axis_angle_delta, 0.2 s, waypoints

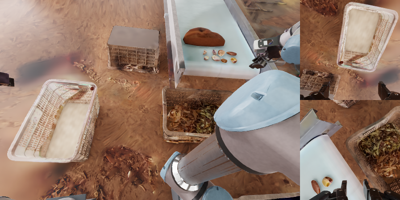R 543 -631 633, 31 -6 -95, -70 66 -27, 32. L 373 348 762, 49 0 -87, -3 100 -2, 88. Camera 92 -35 1102, 50 -11 -86, -11 -99 6

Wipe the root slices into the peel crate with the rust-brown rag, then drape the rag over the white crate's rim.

right position: 2.9 -0.2 -0.2; rotation: 0.23 0.08 -0.97 10.6; gripper: 3.2
